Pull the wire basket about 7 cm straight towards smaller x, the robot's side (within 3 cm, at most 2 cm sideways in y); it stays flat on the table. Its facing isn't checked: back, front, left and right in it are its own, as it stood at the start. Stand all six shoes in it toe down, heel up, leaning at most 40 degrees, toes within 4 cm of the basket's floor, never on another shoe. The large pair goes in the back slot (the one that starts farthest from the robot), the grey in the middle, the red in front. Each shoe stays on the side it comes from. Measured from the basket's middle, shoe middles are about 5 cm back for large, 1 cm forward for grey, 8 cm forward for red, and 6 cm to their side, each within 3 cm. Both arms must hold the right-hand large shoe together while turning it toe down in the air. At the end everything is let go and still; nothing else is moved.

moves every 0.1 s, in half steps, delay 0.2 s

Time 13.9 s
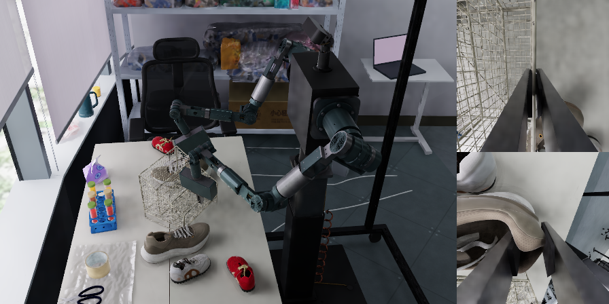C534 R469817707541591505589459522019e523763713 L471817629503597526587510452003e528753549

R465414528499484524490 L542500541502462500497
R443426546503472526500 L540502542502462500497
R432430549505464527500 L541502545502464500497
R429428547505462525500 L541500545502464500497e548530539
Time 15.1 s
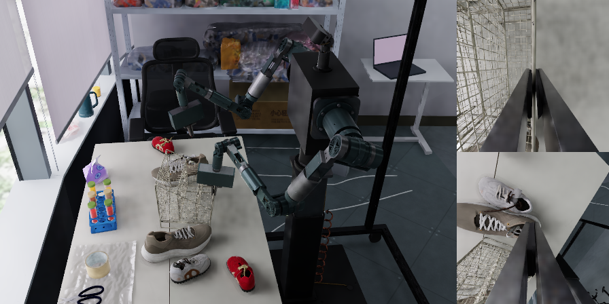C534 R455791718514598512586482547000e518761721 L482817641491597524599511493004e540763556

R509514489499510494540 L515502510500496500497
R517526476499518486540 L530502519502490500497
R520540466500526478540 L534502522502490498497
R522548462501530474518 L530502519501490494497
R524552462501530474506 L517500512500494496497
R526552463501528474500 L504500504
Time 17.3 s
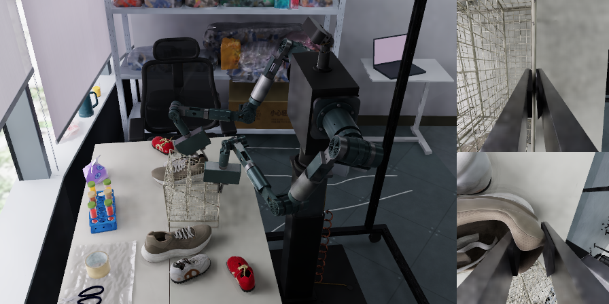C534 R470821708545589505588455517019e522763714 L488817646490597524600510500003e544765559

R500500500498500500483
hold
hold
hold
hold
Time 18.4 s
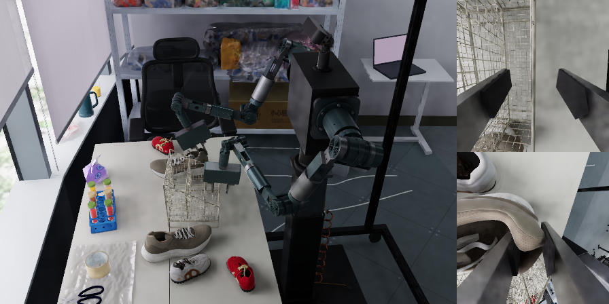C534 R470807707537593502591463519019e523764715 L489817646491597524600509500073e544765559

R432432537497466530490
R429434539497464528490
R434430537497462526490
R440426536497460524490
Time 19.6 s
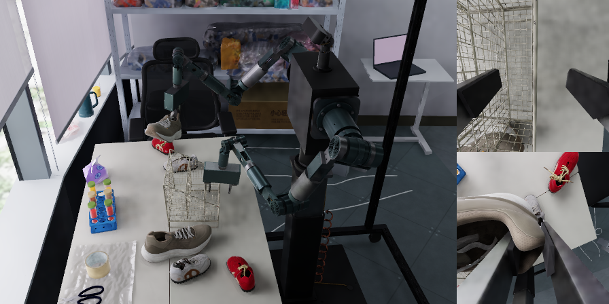C534 R436766717489599505527498596018e504749736 L488817646491597524600509500079e544765560

R475468455517434506490 L504434480507494495500
R475470451515434506490 L503420474513488489500
R473472447515436506490 L497424475525476476500
R474470443515436506490 L490434479536466464500e493502469
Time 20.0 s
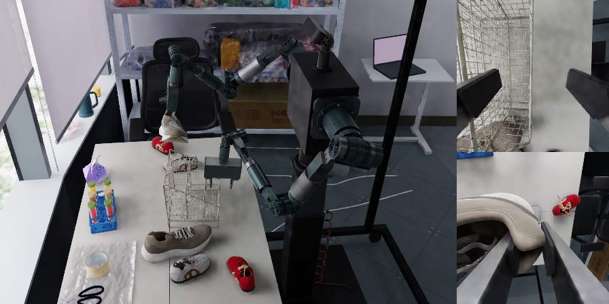C534 R431760708482598508483489598018e500743738 L490806643493596527600506503079e544765558

R477470435515438506490 L486444484539462458500e490500463
R477472429515442508490 L478452484537460458500
R478476423515444506490 L479452492537460458500
R480478419515446506490 L483450494537462456500e508508481
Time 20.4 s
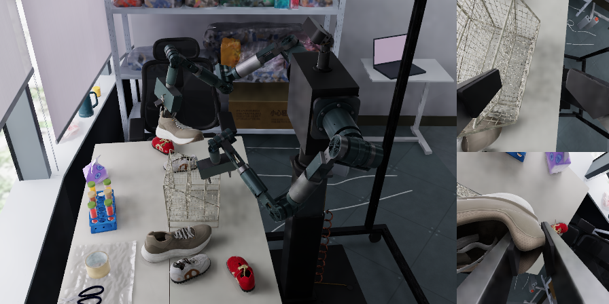C534 R425754696474596509441477577018e495735735 L488793639509586551594476525079e543766553

R481478414515446508490 L482448496537462456500e503506470
R479480411515446508490 L477450489533462455500
R479482411515448508490 L479448494535464455500
R479484411515450508490 L478448498535464455500e523514488
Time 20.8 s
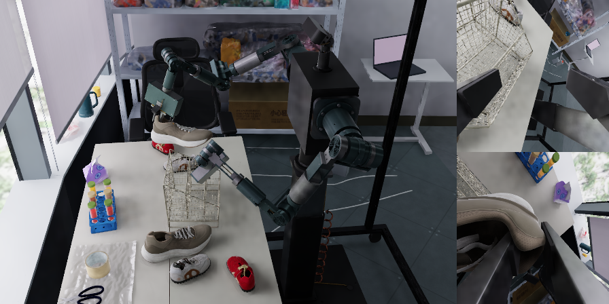C534 R420750676464593507414465538018e492727727 L484780638516561578566435538079e546768550

R481488417513454507490 L478448498535466453500e522516480
R484490424513456507490 L477452493535468453500
R490492445510468505490 L476450495537466452500
R494494461506480503490 L476450497537468454500e542520500
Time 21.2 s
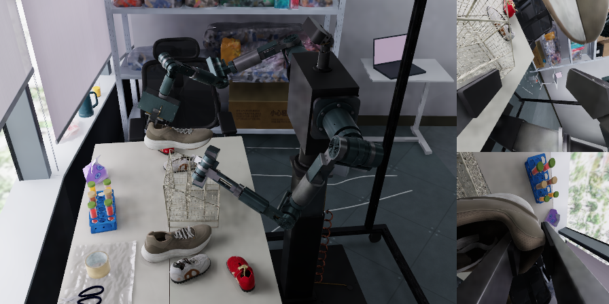C534 R416747660458591503409458506018e491721720 L480769638511537592534411531079e550770549

R496498481502490502490 L476454497533472457500e536518488
R499498494 L479464494528476461500
L484474496523482472500
L490484497516486482500e522512482
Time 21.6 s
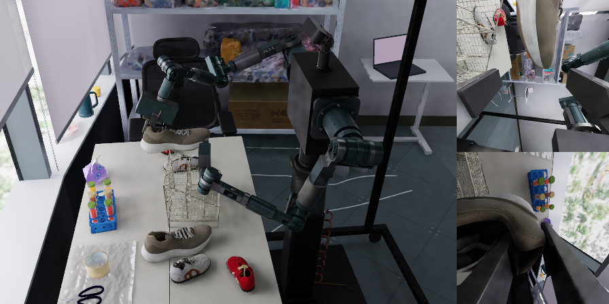C534 R415747653456590500410456492018e491718716 L474757638495507600493400507079e558774550

L496494498507494491500e507508471
L502510496
L498504500
hold
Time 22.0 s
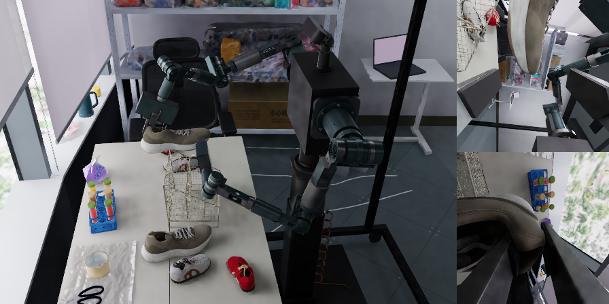C534 R415747653456590500410456492018e491718716 L473755638490501599484401499079e562775549

hold
L498504498
hold
hold
hold
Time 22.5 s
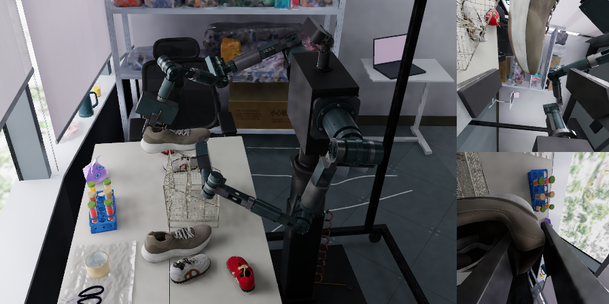C534 R415747653456590500410456492018e491718716 L473755638490501599485401499079e562775550

L500502518500496500500
L498504538
L500506552500496500500e497502492
L498506556500494500500e494502481
L500508552
L496504552
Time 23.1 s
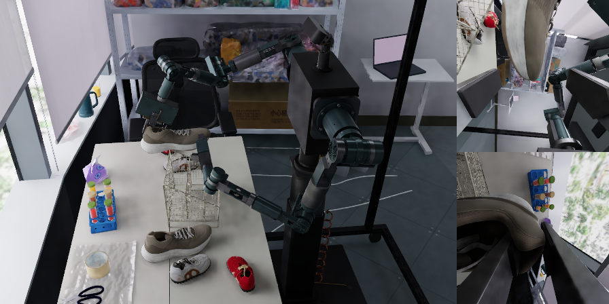C534 R415747653456590500410456492018e491718716 L472756647485501599485401498079e562775551

L492500551e472490495
L492498551e467490484
L495502544
L496500538
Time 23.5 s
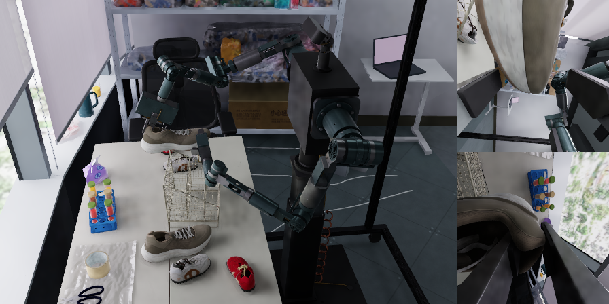C534 R415747653456590500410456492018e491718716 L471757658485501599485401498079e558774551

L498498520e483494486
L500500504e486498478
L500504498
hold
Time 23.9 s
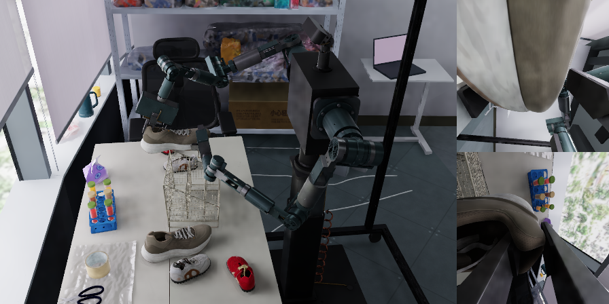C534 R415747653456590500410456492019e491718716 L471756663486500599485401498079e555773551

hold
L500500500502500500465
L500500500502500500465
L500500500500500500485
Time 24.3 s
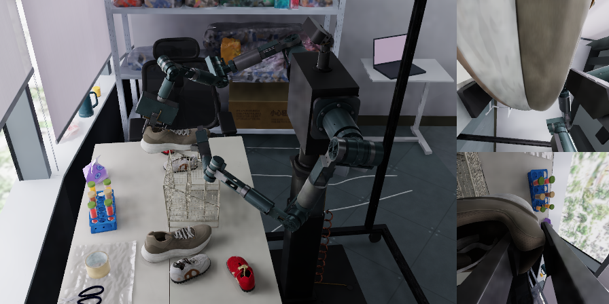C534 R415747653456590500410456492019e491718716 L470756663485501599485401498069e554773549

L500500500500500500492
L500500500500500500492
L500500500500500500491
hold
hold
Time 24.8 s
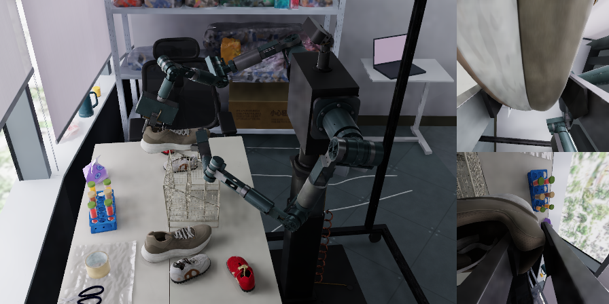C534 R415747653456590500410456492019e491718716 L470756663486500599485401498054e554773549

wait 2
R506482501499502512490 L500508498499500514490
R512462503497502526490 L500514496495502526490
R522440504494504542490 L499522494493504544490e478492465
R531428507492506553490 L495530491492506553490e472490461
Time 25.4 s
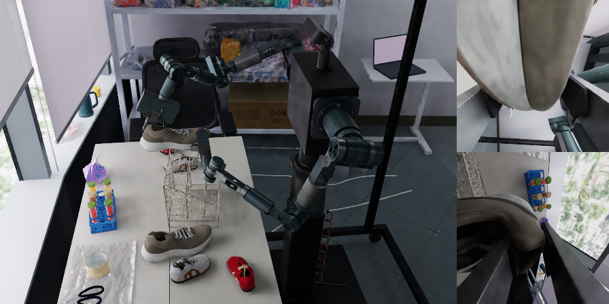C534 R415743653450587500413450493019e491720718 L470757663486500599492400499054e554772549

R542426506492504559490 L487534491490504559490
R550430507493502562490 L481532492491502561490
R558436506495500562490 L474528495493502562490
R562442507495498562490 L470526497493500562490e470482495
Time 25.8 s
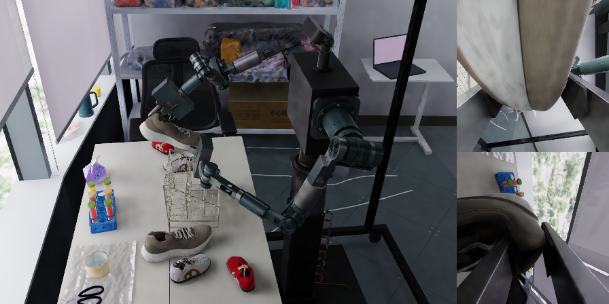C534 R423728655420560498440420499019e492727729 L468763661488500599532405504053e550771545

R568450505495498562490 L466520496493500562490e465480492
R572460506493500562490 L464520496491502561490
R576470506495498562490 L458512496491500561490
R578480504498498560490e508508523 L456506495493500562490
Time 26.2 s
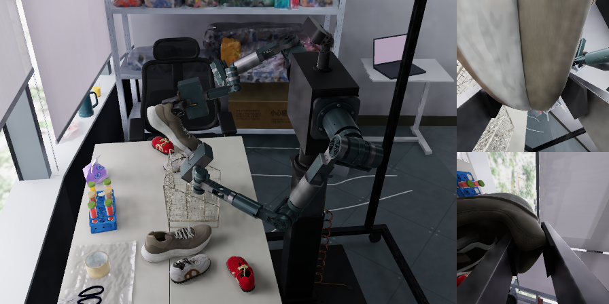C534 R436716656402517497483402504019e495732738 L461768660489500599571430508053e544767545

R574490504496498556490e503504512 L458502498494500560490
R568492503496500554490 L456498497494500556490e456464499
R552500502500500538490 L466494496496500542490e459468490
R534504500499498526490 L476496495495500530490
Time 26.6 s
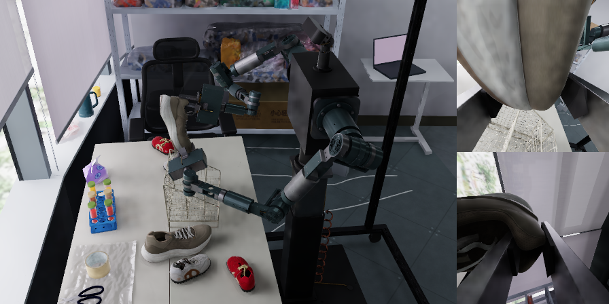C534 R454711658405468497532406508019e497735742 L452768659489499599595471510053e537762549

R516504500501500512490 L490498499498500518490
R504504498e496494496 L496500500499500506490
Re494492497
hold
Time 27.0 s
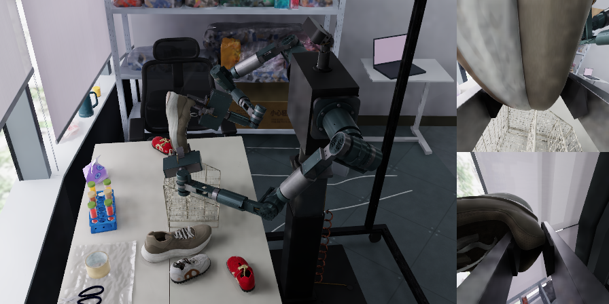C534 R457711658410457497542410509019e498737742 L449768658489500599598482510053e533758548

hold
hold
L500500500500500504523
L500500500500500504523
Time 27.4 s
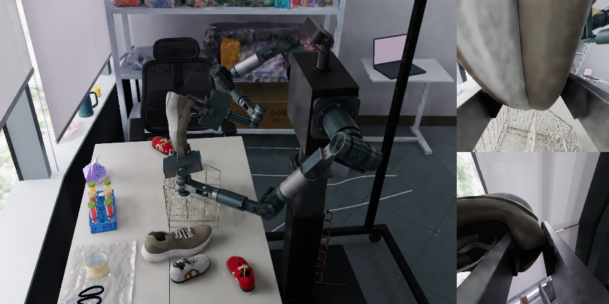C534 R457711658409458497542410509019e498736742 L449768658489500599598482510053e533758548

L500500500500500496510
hold
hold
hold
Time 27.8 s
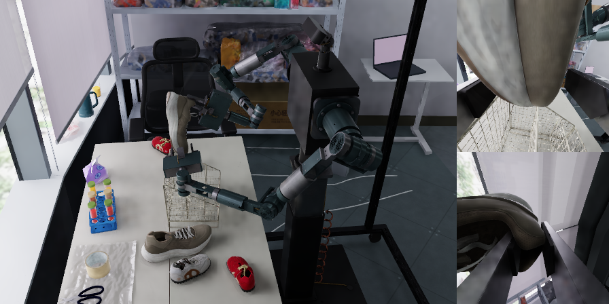C534 R457711658409458497542410508019e498736742 L449769658490501599598485510075e533758548

L503500476
L505500450
L507502430
L508504424
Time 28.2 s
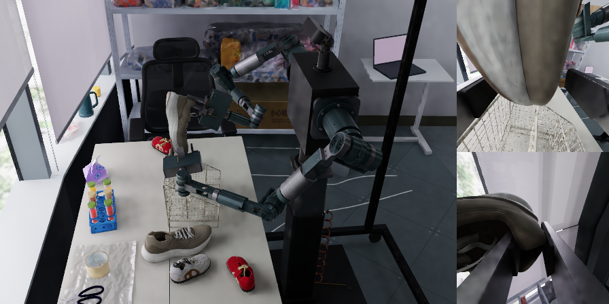C534 R457711658409458497542410508019e497736742 L450768656490501599598485510075e534759545

Re492486497 L504504408490496501500e517512415
Re490482495 L503506396480492502500e521508398
R495500506496506502490 L497514393463488506500
R489508513492512501490 L491520396453484507500
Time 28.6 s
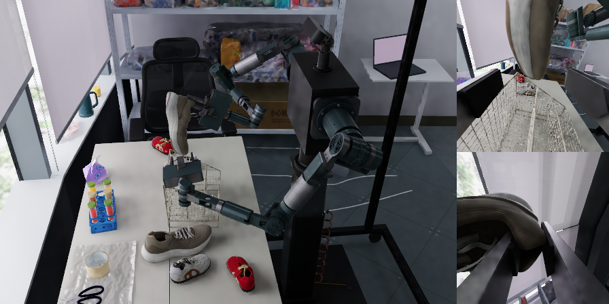C534 R457711658409458497542410508019e497735741 L451768635487507599598486514075e538761528

R487510511492512501490 L486522404447484508500
R489508511494512501490 L479530413441482508500
R493506505498506500490 L470538420443482506500e479458450
L468548424445482504500e478468478
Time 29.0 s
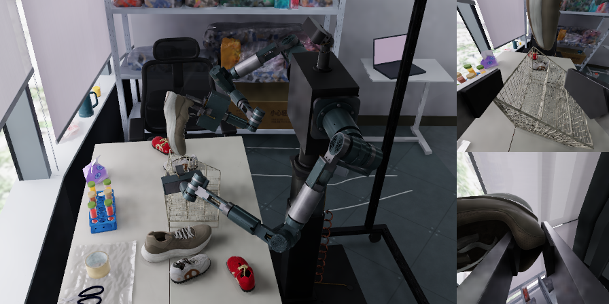C534 R455712660410457506544411509019e497736738 L448773617475539589596497528075e539757510

L467556430445482502500
Re491482493 L467558434447482502500
Re489482493 L465556434445480502500
L465554432443480502500
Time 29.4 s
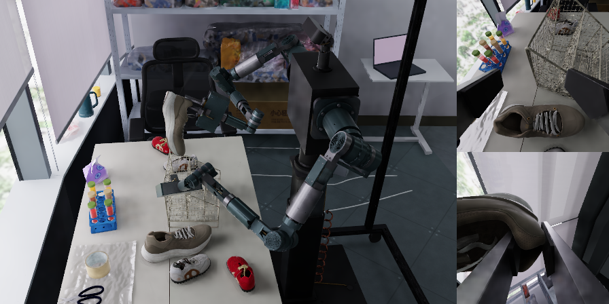C534 R455713661410457508544410509019e498737737 L441784600463570561591514539075e534750504

L467552434445480502500e478508558
L471556435447480502500e486522571
L476554445454480501500
L478550445454482501500
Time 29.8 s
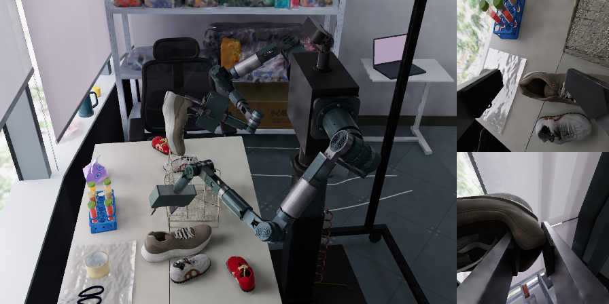C534 R455713661410457508544411509019e497735737 L432798583454588515583536543075e527747513

L482532460466486502500e495516562
Re492488495 L489520473476490501500e508526557
Re492488495 L499514494490496499500
L500504502
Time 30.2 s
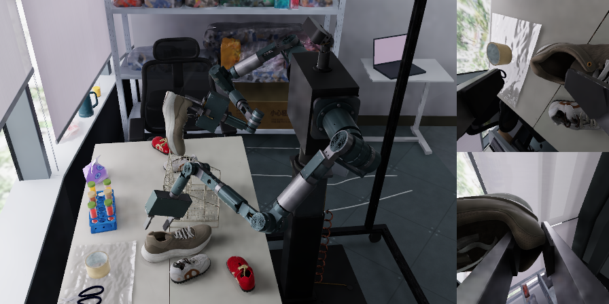C534 R455713661410457508544410509019e496734737 L428805573453587486578548540075e525749523

hold
hold
hold
hold
hold
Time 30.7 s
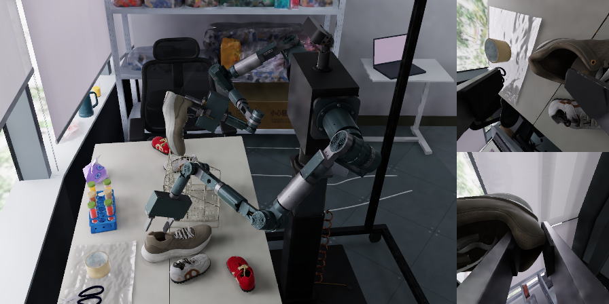C534 R455713661410457507544410509019e496734736 L428806573453587485578549540075e526751526

hold
R500522502 L495508508500510498482
R500544502498502500490 L490516515502522498482
R498558502 L481532504502514498493e510514515
R498564502 L475548493e511518533
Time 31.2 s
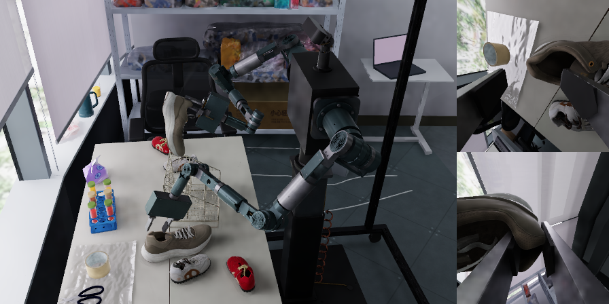C534 R455715661410456508544411510019e496734736 L428807575453588488580548536062e526751527

R498566504 L476552497
R500566502 L478548498
R500566500 L480540496
R500566500498500500490 L482534496
